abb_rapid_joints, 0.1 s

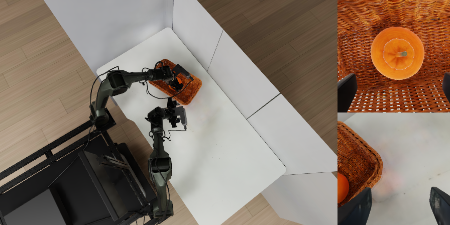R joints 61 126 -99 -44 58 112, 367 56 149, 62 -7 -78, -44 -86 -27, 68. L joints -12 117 -87 11 49 -29, 454 231 110, 26 6 -96, 18 -98 -2, 99. Camera 106 -208 1376, 16 23 -96, 81 -59 0
T_ROB_R: MoveAbsJ [60.8,125.6,-98.7,-44.0,57.7,111.7], vmax, fine, tool0;
T_ROB_R: g_MoveTo 67.8;
T_ROB_L: MoveAbsJ [-11.7,116.9,-86.8,11.2,48.9,-28.7], vmax, fine, tool0;
T_ROB_L: g_MoveTo 98.7;

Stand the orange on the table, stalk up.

T_ROB_R: g_MoveTo 68.0;
T_ROB_L: MoveAbsJ [-10.3,122.8,-88.4,11.9,44.2,-28.7], vmax, fine, tool0;
T_ROB_L: g_MoveTo 99.1;
